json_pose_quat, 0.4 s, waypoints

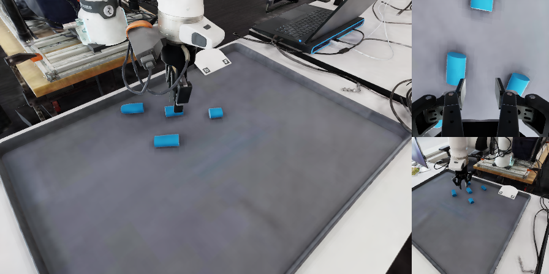R 489 -63 68, -2 -13 -99, 93 -37 3, 41. Camera 926 -347 478, -53 46 -71, 65 76 1
{"arm": {"position": [0.489, -0.063, 0.068], "rotation": [0.049, 0.827, 0.558, -0.045], "gripper": 0.041}}

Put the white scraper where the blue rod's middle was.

{"arm": {"position": [0.380, 0.072, 0.073], "rotation": [0.149, 0.708, 0.685, -0.087], "gripper": 0.042}}
